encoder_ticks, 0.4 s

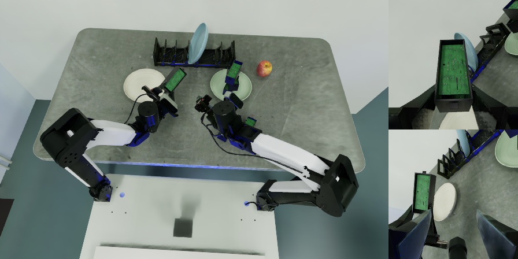R joints 50 68 42 1 20 65, 296 -53 210, 80 43 -42, -6 -64 -76, 58. L joints -41 91 32 56 -27 47, 373 86 189, 97 -24 -7, -22 -64 -73, 40. Camera -187 -29 920, 47 1 -89, 5 -100 2
2619,2821,2526,2061,2272,2792,58,1576,3079,2407,2689,1739,2583,40

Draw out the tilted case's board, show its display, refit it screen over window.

2647,2878,2444,2435,2290,2792,59,1533,3098,2385,2869,1779,2813,0
